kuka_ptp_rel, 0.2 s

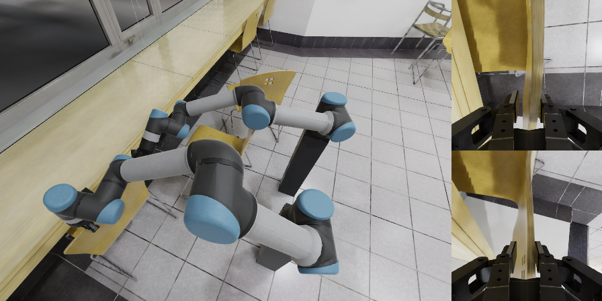R joints -157 -12 30 -138 -47 113, 766 359 39, 7 77 -64, -97 -11 -23, 23. L joints -164 -42 68 -131 -89 111, 754 662 81, 24 8 -97, -97 10 -23, 23. Camera 171 672 887, 24 -55 -80, -92 -40 0

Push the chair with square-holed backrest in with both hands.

R: PTP_REL {A1 -0.04, A2 0.38, A3 -0.78, A4 0.33, A5 -0.01, A6 0.01}
R: GRIP(22.7)
L: PTP_REL {A1 -0.03, A2 0.31, A3 -0.59, A4 0.28, A5 0.01, A6 -0.03}
L: GRIP(23.1)
